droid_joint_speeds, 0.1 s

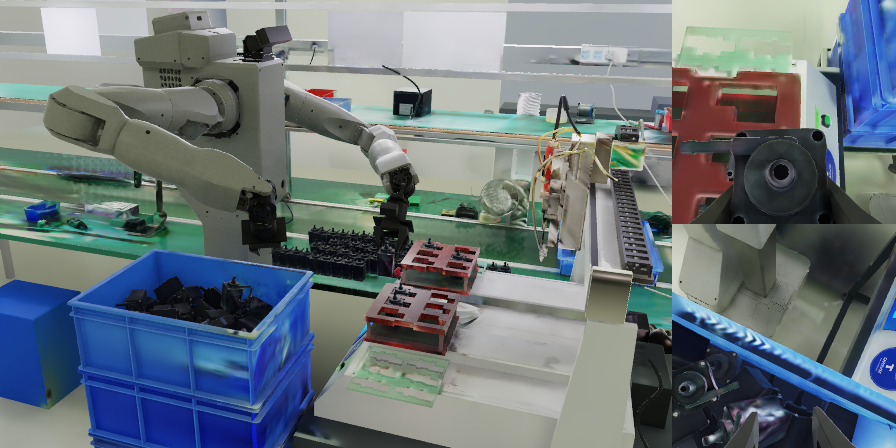R joints -38 -104 59 115 -32 25 76, 316 -430 427, -26 53 -81, 88 47 3, 28. L joints 66 16 -81 -83 46 41 30, 570 -243 379, 2 -70 -71, -100 -5 2, 42. Camera 972 -1714 1017, -33 88 -34, 94 35 0

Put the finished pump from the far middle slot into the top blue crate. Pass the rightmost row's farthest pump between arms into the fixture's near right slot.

[-0.06, 0.59, -0.23, -0.47, -0.24, -0.58, 0.15, 0.69, 0.13, -0.40, -0.09, 0.56, -0.10, -0.21, 0.30, 0.69]
